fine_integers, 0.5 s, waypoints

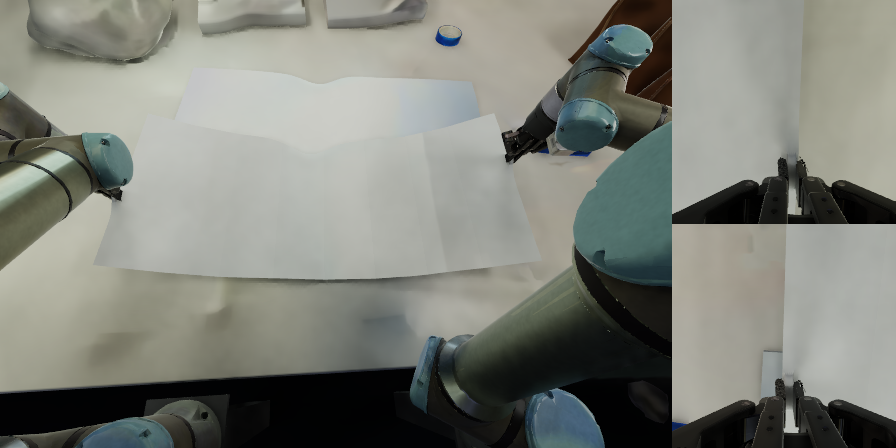R 558 -459 147, 13 0 -99, 3 100 0, 9. L 492 477 146, 13 0 -99, 3 100 0, 9. Camera 81 24 743, 46 -5 -89, -6 -100 3
55799,-45926,14673,401,30139,-9,884,49172,47698,14563,485,30069,-36,896

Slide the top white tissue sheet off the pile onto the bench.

43781,-44271,14473,-38,30012,-13,25,34919,48623,14170,75,30036,54,0
